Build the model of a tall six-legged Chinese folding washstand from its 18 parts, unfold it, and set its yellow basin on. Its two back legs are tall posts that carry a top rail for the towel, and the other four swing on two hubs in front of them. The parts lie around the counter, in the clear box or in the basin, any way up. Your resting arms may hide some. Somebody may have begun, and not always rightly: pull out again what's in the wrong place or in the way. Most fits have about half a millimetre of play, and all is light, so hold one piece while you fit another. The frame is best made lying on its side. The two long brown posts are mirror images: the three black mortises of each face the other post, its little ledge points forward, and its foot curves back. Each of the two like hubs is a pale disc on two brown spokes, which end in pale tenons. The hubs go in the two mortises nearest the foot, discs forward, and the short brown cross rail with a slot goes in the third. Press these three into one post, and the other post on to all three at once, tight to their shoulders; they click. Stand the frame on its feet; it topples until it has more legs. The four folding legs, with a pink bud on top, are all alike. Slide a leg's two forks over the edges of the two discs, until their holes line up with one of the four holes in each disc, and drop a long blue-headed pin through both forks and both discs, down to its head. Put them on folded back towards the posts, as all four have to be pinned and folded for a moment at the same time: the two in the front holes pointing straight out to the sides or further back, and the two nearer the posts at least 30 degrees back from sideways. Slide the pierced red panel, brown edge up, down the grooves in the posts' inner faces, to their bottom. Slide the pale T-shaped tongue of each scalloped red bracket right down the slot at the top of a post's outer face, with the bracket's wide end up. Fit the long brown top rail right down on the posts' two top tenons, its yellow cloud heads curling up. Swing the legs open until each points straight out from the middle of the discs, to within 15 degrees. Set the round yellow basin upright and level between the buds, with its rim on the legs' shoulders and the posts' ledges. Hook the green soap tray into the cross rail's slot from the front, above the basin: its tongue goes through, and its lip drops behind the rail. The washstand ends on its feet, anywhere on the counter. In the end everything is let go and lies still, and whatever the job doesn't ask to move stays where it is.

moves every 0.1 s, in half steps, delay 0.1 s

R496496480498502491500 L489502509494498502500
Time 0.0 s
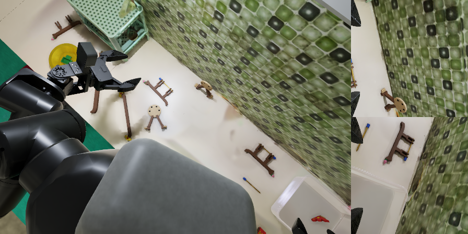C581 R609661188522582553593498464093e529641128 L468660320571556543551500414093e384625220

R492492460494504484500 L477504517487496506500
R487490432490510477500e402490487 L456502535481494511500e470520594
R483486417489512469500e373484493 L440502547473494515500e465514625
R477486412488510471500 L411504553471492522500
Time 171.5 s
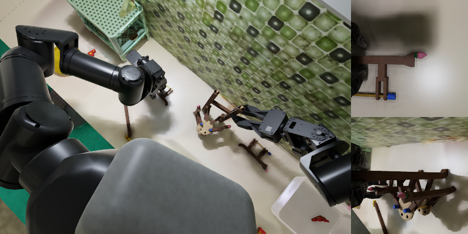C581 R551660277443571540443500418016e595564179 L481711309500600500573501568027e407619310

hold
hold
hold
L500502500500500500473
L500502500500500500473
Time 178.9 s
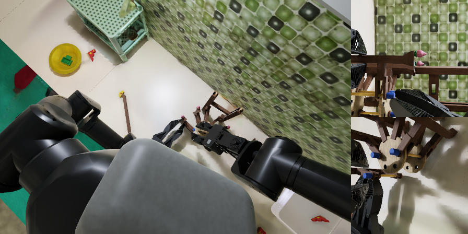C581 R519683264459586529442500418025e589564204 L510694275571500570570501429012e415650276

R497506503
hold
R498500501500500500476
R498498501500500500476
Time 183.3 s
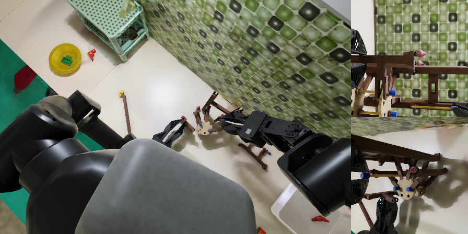C581 R540656270458586529442500418009e589548185 L510694275571500570570501429012e415650276

R504500507
R502500506
R501500504
hold
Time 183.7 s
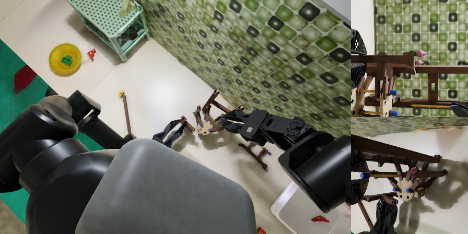C581 R541656271459586529442499418009e589548186 L510694275571500570570501429012e415650276

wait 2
L503500500
L504502502
L508502503
L511502506499502498490
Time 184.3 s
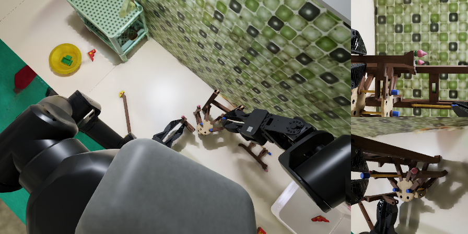C581 R541656271458586529442499418009e589549186 L510695275571500570570501429012e415650276

L511502506
L508502506
L505500503
L504500502
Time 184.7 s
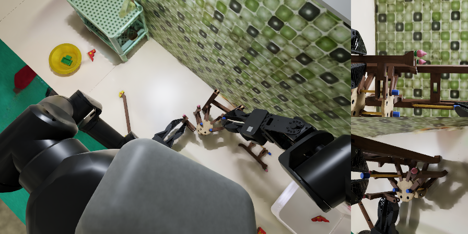C581 R541656271458586529442499418009e589549186 L511695276572500570570501428012e416650276

hold
hold
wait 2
L504498502
L506498500
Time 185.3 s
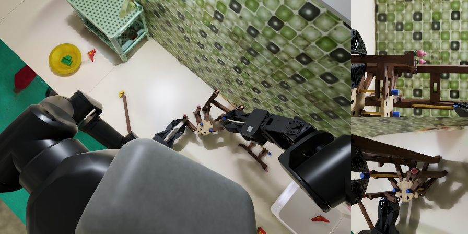C581 R541656271458586529442499418009e589549186 L512695276572500570570500428012e416650276

L510498499
L513498497
L516498497
L514500498
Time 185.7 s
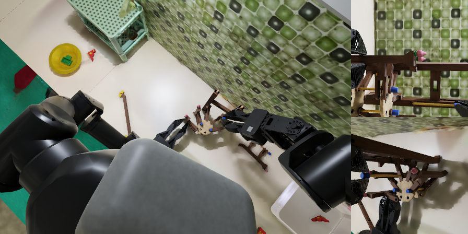C581 R541656271458586529442499418009e589549186 L514695276572500570570501428012e417650276

L514498498
L514498498
L513498500
L510498499
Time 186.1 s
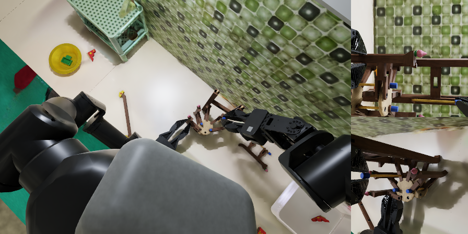C581 R541656271458586529442499418009e589549186 L516695275572500570570501428012e419651276

L504500499
hold
hold
hold
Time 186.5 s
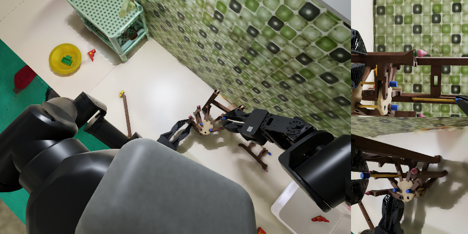C581 R541656271458586529442499418009e589549186 L517695275572500570570501428012e419651275

L500498500500502500520
L500498500500502500520
L498500501500500500517
L500500500498500501507
hold
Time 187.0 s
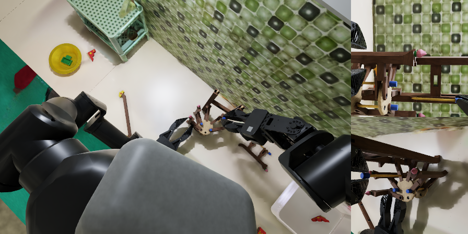C581 R541656271458586529442499418009e589549186 L517695275572500569569501428029e419651276

hold
hold
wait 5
L492500494
L485500486
